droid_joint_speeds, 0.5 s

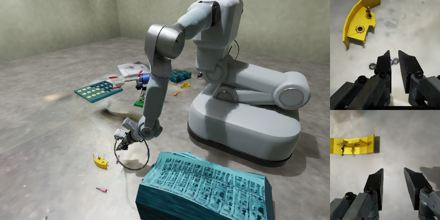R joints -45 3 -62 80 119 9 -17, 241 -577 101, 50 7 -86, -38 -88 -29, 27. L joints 64 -10 46 -75 -113 -29 10, 272 617 90, 66 12 -74, 32 -94 14, 11. Camera -277 1069 770, 41 -73 -54, -87 -49 1

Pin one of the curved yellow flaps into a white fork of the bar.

[-0.03, 0.10, -0.03, -0.24, 0.00, 0.13, 0.02, 0.74, 0.17, -0.23, -0.24, 0.37, 0.12, 0.00, -0.03, 0.89]
